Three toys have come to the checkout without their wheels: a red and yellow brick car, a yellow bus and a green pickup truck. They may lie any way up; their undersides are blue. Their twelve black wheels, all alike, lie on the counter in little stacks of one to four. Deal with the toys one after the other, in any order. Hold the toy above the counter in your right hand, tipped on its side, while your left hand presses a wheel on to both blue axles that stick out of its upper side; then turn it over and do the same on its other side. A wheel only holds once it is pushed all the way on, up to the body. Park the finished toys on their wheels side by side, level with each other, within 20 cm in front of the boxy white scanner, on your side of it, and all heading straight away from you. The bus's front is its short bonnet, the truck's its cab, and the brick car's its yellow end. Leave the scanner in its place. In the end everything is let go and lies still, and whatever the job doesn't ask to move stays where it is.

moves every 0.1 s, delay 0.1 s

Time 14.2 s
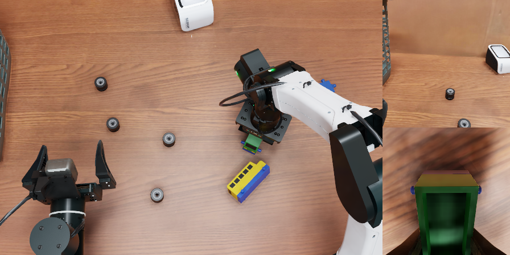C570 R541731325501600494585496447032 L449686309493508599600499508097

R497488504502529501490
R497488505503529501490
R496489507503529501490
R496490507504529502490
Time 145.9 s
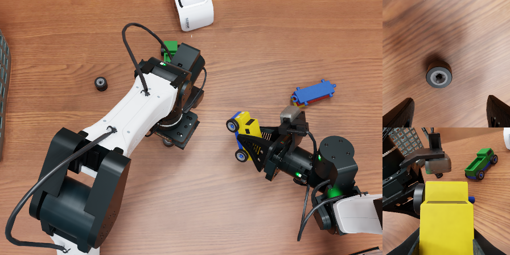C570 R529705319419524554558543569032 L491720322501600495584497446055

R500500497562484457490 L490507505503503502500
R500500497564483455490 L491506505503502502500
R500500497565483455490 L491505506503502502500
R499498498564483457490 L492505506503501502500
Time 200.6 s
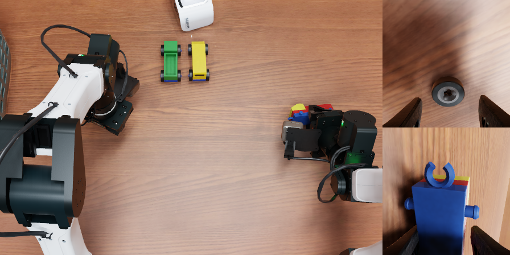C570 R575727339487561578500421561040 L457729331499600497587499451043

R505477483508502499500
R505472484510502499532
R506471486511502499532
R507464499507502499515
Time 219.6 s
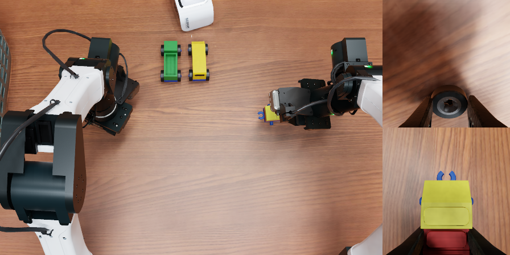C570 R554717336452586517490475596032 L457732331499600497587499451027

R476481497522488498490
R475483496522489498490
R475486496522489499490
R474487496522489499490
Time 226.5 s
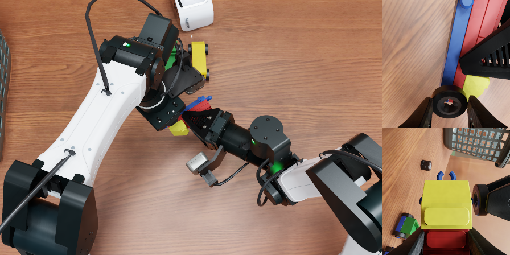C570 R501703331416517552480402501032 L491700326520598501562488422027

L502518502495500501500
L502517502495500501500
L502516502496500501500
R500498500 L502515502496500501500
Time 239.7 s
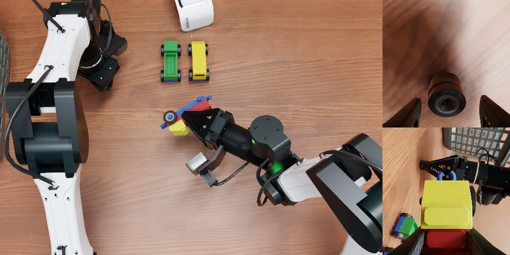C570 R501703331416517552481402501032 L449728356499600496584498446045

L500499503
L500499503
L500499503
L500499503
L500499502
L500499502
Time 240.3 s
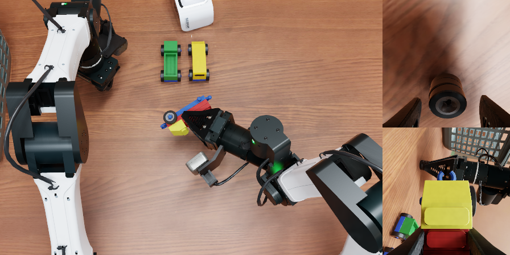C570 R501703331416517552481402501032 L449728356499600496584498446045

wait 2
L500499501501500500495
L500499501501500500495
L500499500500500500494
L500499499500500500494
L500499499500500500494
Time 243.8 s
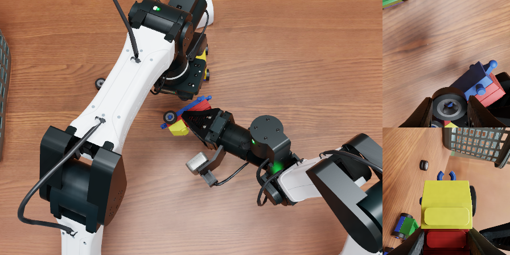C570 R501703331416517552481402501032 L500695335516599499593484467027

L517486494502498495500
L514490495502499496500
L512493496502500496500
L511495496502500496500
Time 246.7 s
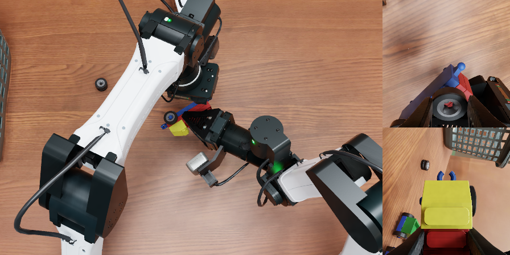C570 R501703331417518552480402502032 L506695333521598501593480468027

L500509500
L500512500497500502500
L501515500496500502500
L501515500496500502500
L501517500495500502500
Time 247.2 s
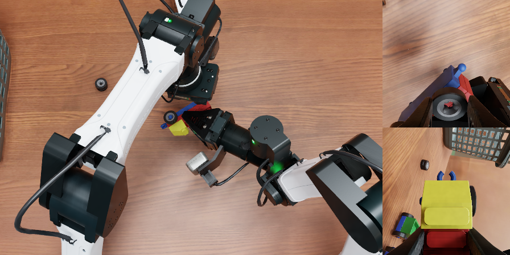C570 R501703331417517552480402501032 L506696333521598501593480468027

L501517500495500501500
L502517500495500501500
L502515500496500501500
L502513500496500501500
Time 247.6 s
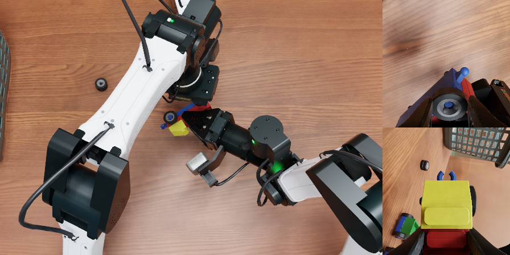C570 R501703331416517552480402501032 L506699333521598499593480468027

L501511500497500501500
L501511500497500501500
L501510500497500501500
L501510500497500501500
L501510500497500501500
R500498500 L501508500
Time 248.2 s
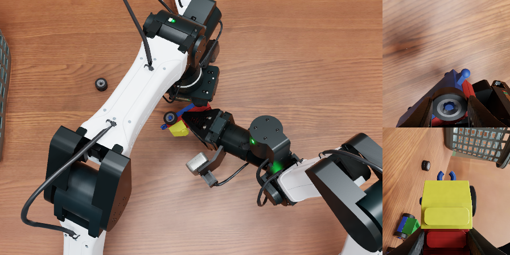C570 R501704331416518552480402502032 L506700333520598498593480468027

R500495501 L500505501
R500494501 L500503500
R499493501 L500503500
R499494500 L500502500
R499494500 L499501500
R500494500 L499501500499500500529
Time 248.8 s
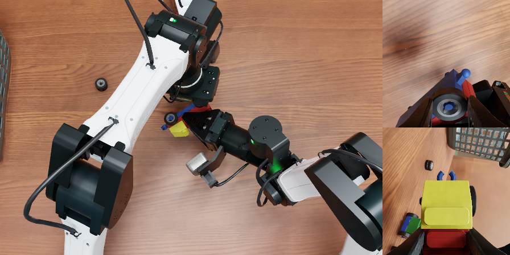C570 R501705331417519552479402503032 L506701333520598497593480468027

R500494500 L499501500499500500529
R499496499 L500500499499500500515
R499497499 L502500498
R499497499 L502500498
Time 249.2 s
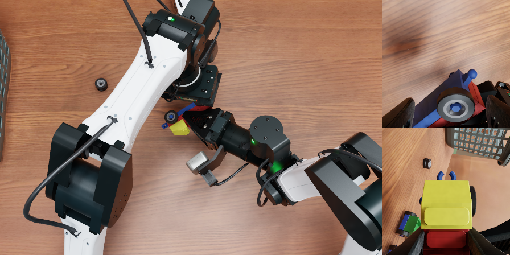C570 R502704332417518553480402503032 L506701334520598497593480469055

R499497499 L502500498
R499497499 L500493498
R499497499 L498486498
R499498499 L496476500
L493468502
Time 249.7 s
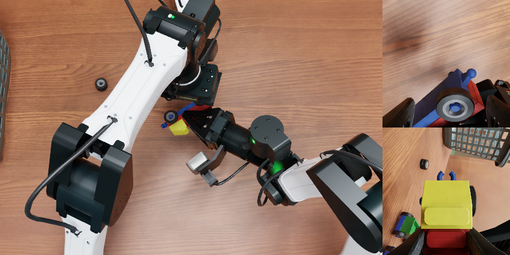C570 R501701331416516552481402500032 L505698332519598494593480470055

R501507501 L481471511504502500500
R501511501497501498490 L470476518507504501500
R502511500497502498490 L471483518507503501500
R502511500491503502490 L466489519506504502500
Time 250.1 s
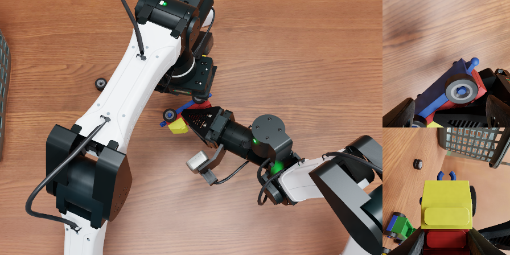C570 R501700331416515552482402498032 L500693334519598493593480469055

R502511500485504506490 L462491520507505504500
R501511500479504509490 L455492523508506505500
R501511499482503508490 L463491519507505504500
R501511499474505512490 L463495518507505505500
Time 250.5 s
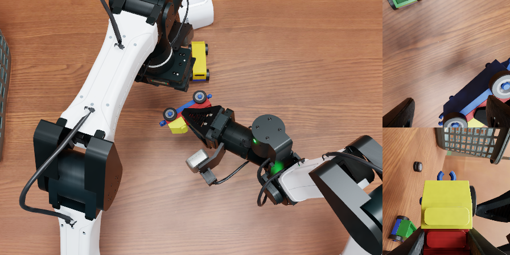C570 R501700331416515552488401510032 L489693339517598494592482465055

R501511499467506517490 L462499519507506505500
R501511500459507521490 L455503521507506506500
R501511499466506517490 L462501518506505506500
R501511500464507518490 L464506518506506506500
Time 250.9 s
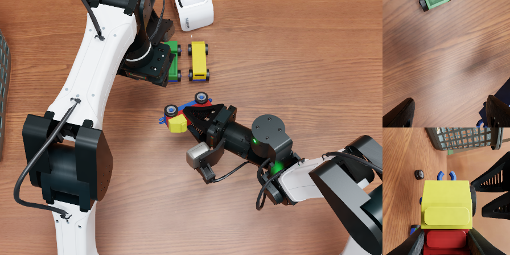C570 R501701331416516552503406534032 L480696342514599494591485462055

R501511500461507520490 L465510518506506506500
R501511500456508523490 L460514520507506506500
R501511499464506518490 L465511514505505506500
R501511500463507519490 L466516510503505507500
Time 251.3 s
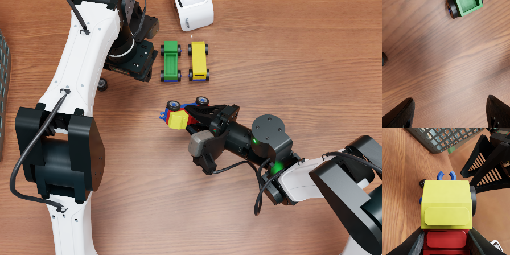C570 R501702331416517552523424561032 L472701348511599497590489458055

R501511500461507520490 L466520511502506507500
R501511500456508523490 L461525512502505507500
R501511499464506518490 L465518509501504506500
R501511499461507520490 L464517508501504507500
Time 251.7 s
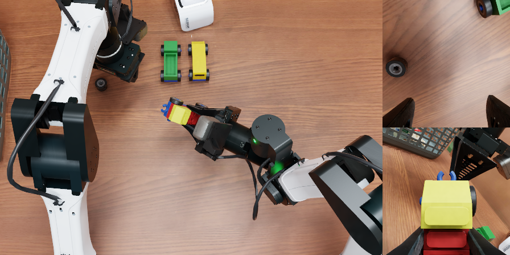C570 R500702330416518551541459582032 L462710352506600497588493454055

R501511499458508522490 L464517510502505506500
R501511500455508524490 L462519512502505507500
R501512499446509529490 L463521509501504507500
R501512499439511533490 L468519509502504506500
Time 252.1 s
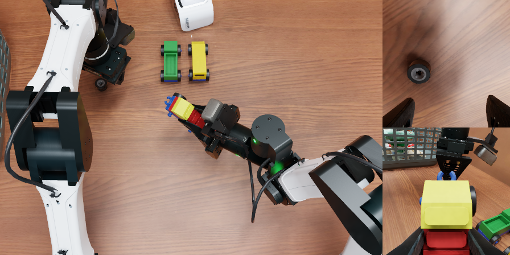C570 R500702330415518550550495586032 L455717354504600496587495451055

R501512499433512537490 L476514507502503505500
R501511499430512539490 L480511503502503505500
R501512499429512540490 L484510501501502504500
R501512499428512540490 L485510500501501504500
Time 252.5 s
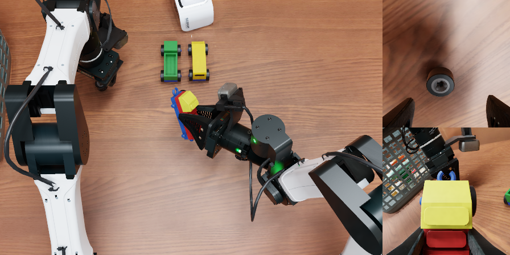C570 R499702328414518548546567558032 L450724356501600496585497448055

R501512499438511534490 L486510500501501504500
R501511499451509526490 L487509500501500504500
R501511499464506519490 L487506500501500504500
R501511498476504511490 L490504500501500503500
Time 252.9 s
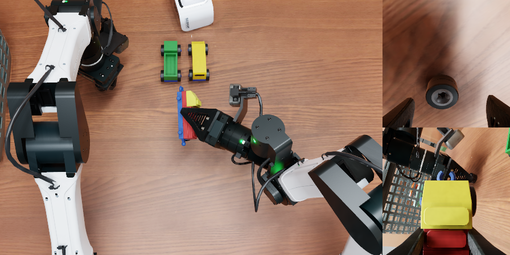C570 R499701328413517547525596512032 L450728357501600496585497447055

R501511498485503506490 L492503500
R501510498491502502490 L494504500502501502500
R501511498494501500490 L495504500
R501510498495501499490 L494501500
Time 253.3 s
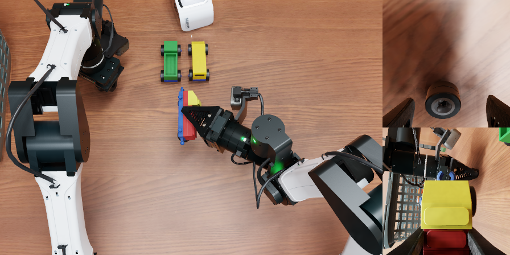C570 R499701328413516547520598502032 L450730357501600496585497447055

R501510498496501499490 L493498501
R501510498496501499490 L493497501
R501509499497501499490 L493497501
R501507499 L492496501
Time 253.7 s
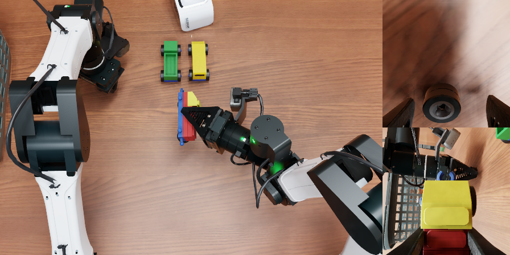C570 R498702328413517547519598499032 L450731356501600496585497447055

R501505499 L494495501
R501503499 L495494502
R501503499 L496494502
R501502499 L497494502
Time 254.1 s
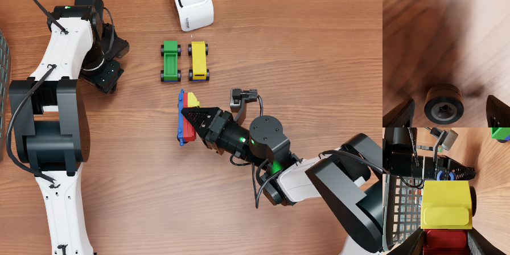C570 R499703328414518547520598498032 L449731356499600496584498446055

R501502499 L498494501
L498494502
L499493502
L499493502
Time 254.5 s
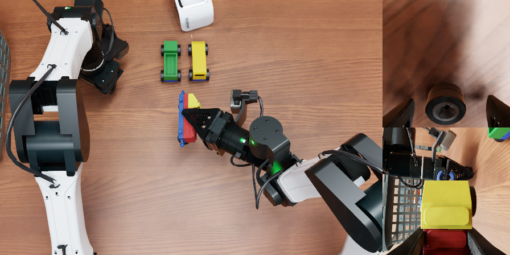C570 R499704327414519547520598498032 L449732356499600495584499446055

L500493502
L500494502
L500497501
hold
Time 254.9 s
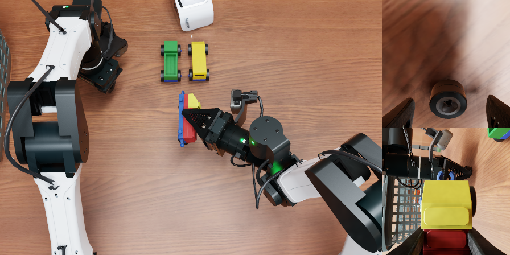C570 R499704327414519547520598498032 L449730356499600497584500446055

hold
hold
L500500500500500499495
L500500500500500499495
L500500500500500500494
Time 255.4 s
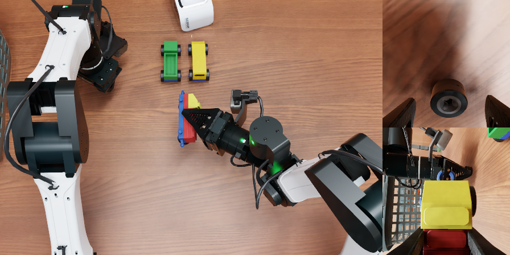C570 R499704327414519547520598498032 L448730357499600497584500446051

L501500500500500500494
L501500500500501500494
L501500500500500500494
L501500500500500500494
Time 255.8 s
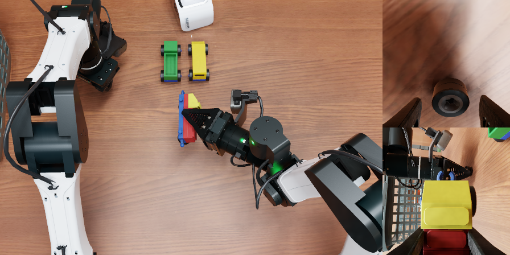C570 R499704327414519547520598498032 L448730357499600497584500446043

L501500500500500500494
L501500500500500500494
L501500500500500500494
L501500500500500500494
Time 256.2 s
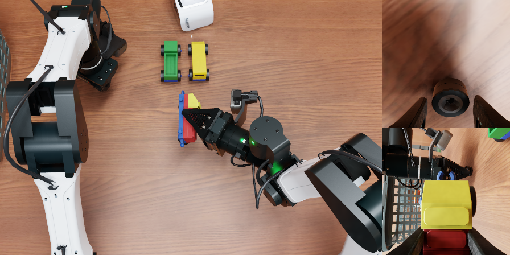C570 R499704327414519547520598498032 L448730357499600497584500446034

L501500500500500500494
L501500500500500500494
L501500500500500500494
L501500500500500500494
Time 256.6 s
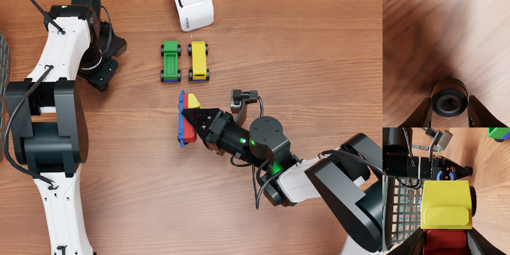C570 R499704327414519547520598498032 L448730357499600497584500446027

L500500500500500500495
L500500500500500500495
L500493506502500500507
L500486512505500500500
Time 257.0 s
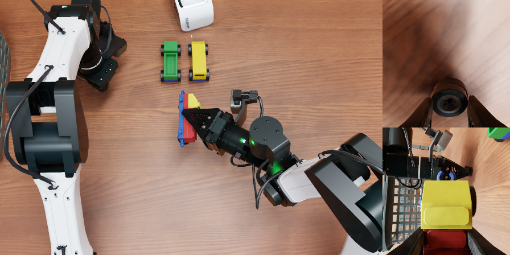C570 R499704327414519547520598498032 L448730357499600497584500446027

L507474500503501499500
L514461487501503498500
L526454475502505496500
L539457468503507495500
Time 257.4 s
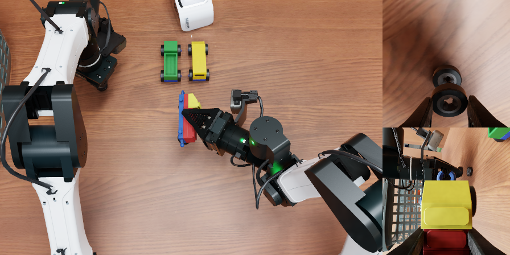C570 R499704327414519547520598498032 L450720354499600500583501445027

L548465462502508493500
L549469460501508492500
L547470461500507491500
L546469461500507491500
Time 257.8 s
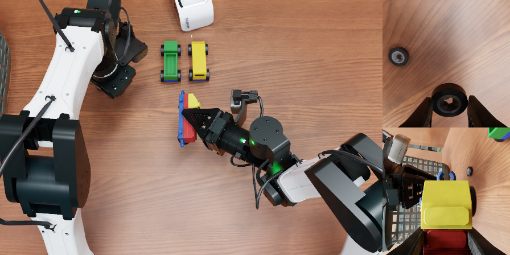C570 R499704327414519547520598498032 L465707342504600505577500436027

L547469460500507491500
L547469459499507491500
L543476462498506491500
L539482467497505492500
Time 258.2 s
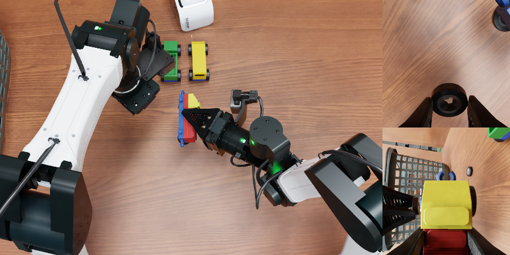C570 R499704327414519547520598498032 L478697332510599507571498429027

L533489470496504493500
L524495478496502495500
L521501480496501495500
L519505481496501496500
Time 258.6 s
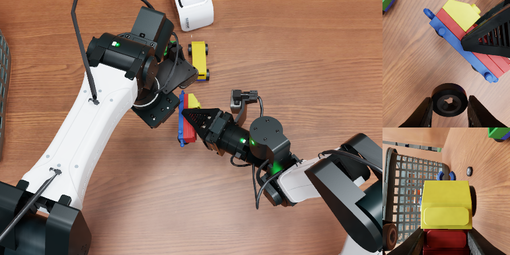C570 R499704327414519547520598498032 L487692325516598508566495425027

L520507482496501496500
L518505486497501496500
L515504489497501497500
L512504492497500497500
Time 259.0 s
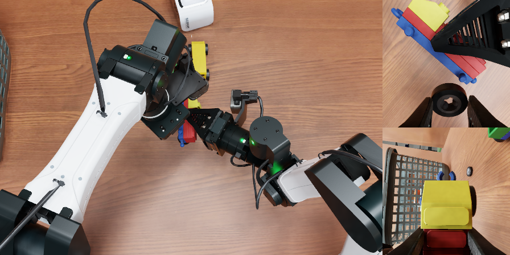C570 R499704327414519547520598498032 L492693320518598506565492424027

L510507494498500498500
L508509496498500498500
L507511496497500498500
L506511496497500499500
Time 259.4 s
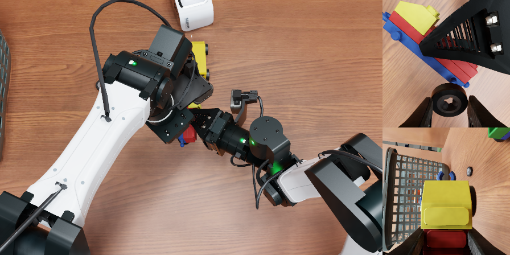C570 R499704327414519547520598498032 L494694319520598506564492424027

L507510496497500499500
L506508496497500499500
L505506497497500499500
L504505497497500499500
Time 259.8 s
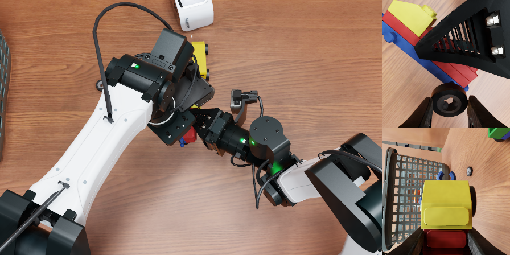C570 R499704327414519547520598498032 L495696319520598506564492424027

L504505498
L504505498497500499500
L504505498
L504505498
L503505498
L502505499
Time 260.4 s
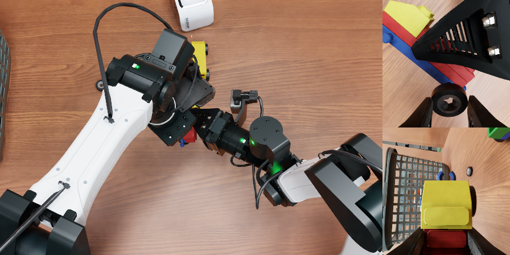C570 R499704327414519547520598498032 L496696318521598505564490424027

L501505500
L500505500
L500503500
hold
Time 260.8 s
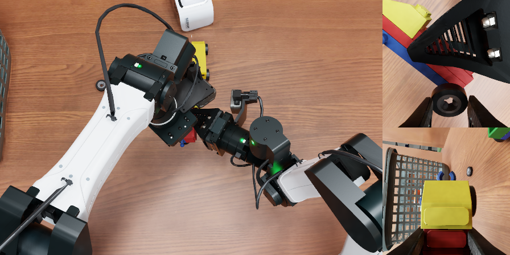C570 R499704327414519547520598498032 L496697318521598504564489424027

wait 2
L499502500
L499504500499499501500
L499507500498500502500
L499509500497500502500
L499510500497500502500
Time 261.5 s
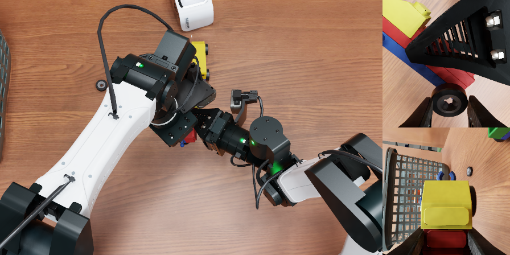C570 R499704327414519547520598498032 L496698318520598502564488424027

L499509500497500502500
L499506500
L500506500
L500506500498500501500
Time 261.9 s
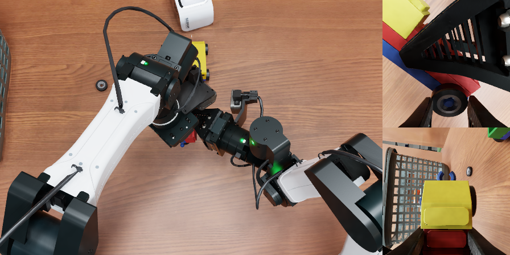C570 R499704327414519547520598498032 L496701318519598499564487425027

L501509500497500501500
L501508500
R499496501 L500506501
R499493502 L499503501
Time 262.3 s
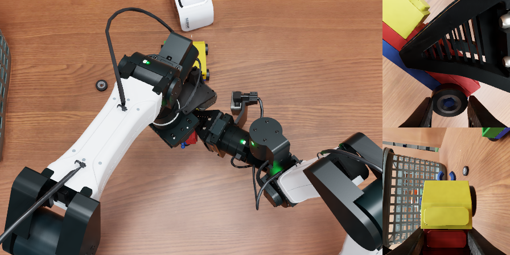C570 R499705327414520547522598497032 L496702318519598497564485425027

R499493502 L499503501
R499493502 L499503501
R499494502 L499503501
R498493502 L499503501
R498493501 L499502501
R499493502 L499502501
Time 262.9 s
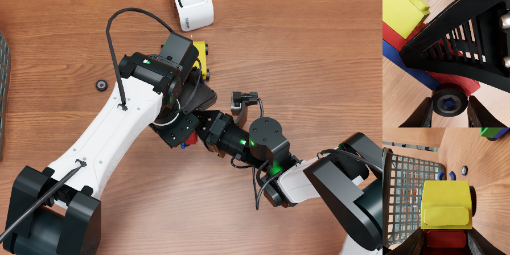C570 R499706327414521547522597496032 L496703317519598496564485425027

R499492502 L499502501
R499492502
R498493502 L499501501
R498493502 L499500501
R499493502 L499500501500500501529
R499493502 L499500501500500500529
R499496501 L498491501500500500515
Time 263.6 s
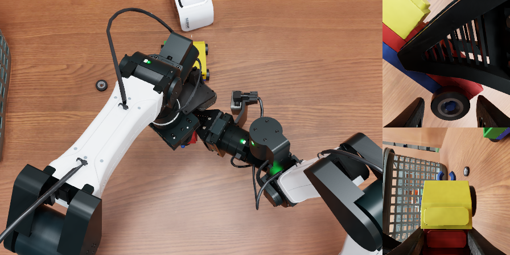C570 R499703328414518548520598499032 L496704318518598496564485425048

R501511497497500498490 L496480501
R502516496496500497490 L494468503
R502516496496500497490 L494459506504500498500
R502516496496499497490 L484464517506498499500
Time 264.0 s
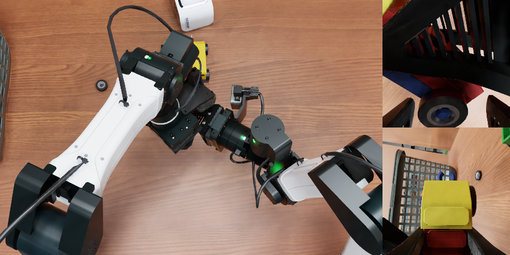C570 R498700329414515549518598501032 L495699316516598492565483426055

R502515496497499497490 L473472526506497499500
R502515496497500497490 L475480522505498500500
R502512496497500497490 L473488523504498502500
R501507497 L470492525504499503500
